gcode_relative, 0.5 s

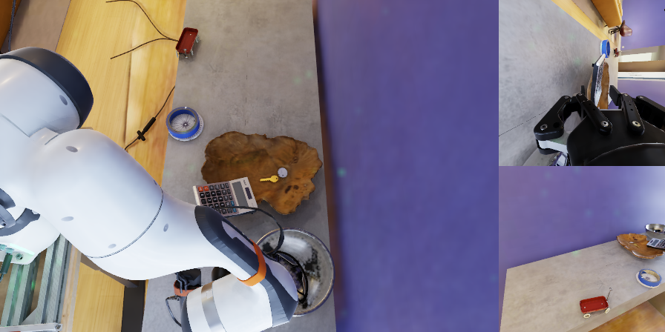R 447 -62 95, -11 86 -50, 10 51 85, 52. Camera 492 -321 937, 3 45 -89, 100 -7 0

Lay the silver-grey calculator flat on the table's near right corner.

G91 G1 X6.8 Y12.2 Z-1.7 A-0.2 B0.5 C-0.2 S51.9
